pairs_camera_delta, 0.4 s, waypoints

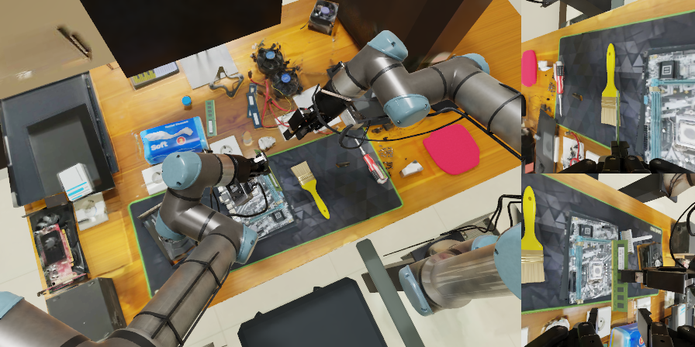R 85 -100 938, -60 52 61, -67 9 -73, 45. L 12 -9 981, 57 -1 82, -69 54 49, 3. Camera 1082, 0 -33 -95

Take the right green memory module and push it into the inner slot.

R: position x=+91 y=-60 z=-43 rotation rx=+5.6 ry=+10.0 rz=-3.4 grip=+1 | L: position x=+4 y=+8 z=+40 rotation rx=-12.7 ry=-25.8 rz=+10.0 grip=-3
